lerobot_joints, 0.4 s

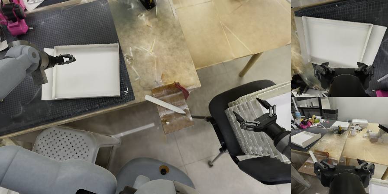R joints -31 9 -24 123 67 -18 -11, 452 -144 225, 56 66 -50, 77 -64 0, 102. L joints 63 23 18 -94 41 -28 5, 385 611 114, 38 -1 -92, -50 83 -22, 102. Camera 113 122 1114, 25 10 -96, 37 -93 0
{"right_j1.pos": -31.3, "right_j2.pos": 8.7, "right_j3.pos": -24.2, "right_j4.pos": 123.1, "right_j5.pos": 66.7, "right_j6.pos": -18.5, "right_j7.pos": -11.3, "right_grip.pos": 100, "left_j1.pos": 62.6, "left_j2.pos": 23.2, "left_j3.pos": 18.2, "left_j4.pos": -94.0, "left_j5.pos": 40.6, "left_j6.pos": -27.6, "left_j7.pos": 5.2, "left_grip.pos": 100}

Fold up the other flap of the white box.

{"right_j1.pos": -31.3, "right_j2.pos": 8.7, "right_j3.pos": -24.2, "right_j4.pos": 123.1, "right_j5.pos": 66.7, "right_j6.pos": -18.5, "right_j7.pos": -11.3, "right_grip.pos": 100, "left_j1.pos": 57.4, "left_j2.pos": 15.7, "left_j3.pos": 47.8, "left_j4.pos": -73.7, "left_j5.pos": 44.1, "left_j6.pos": -11.0, "left_j7.pos": -41.3, "left_grip.pos": 100}
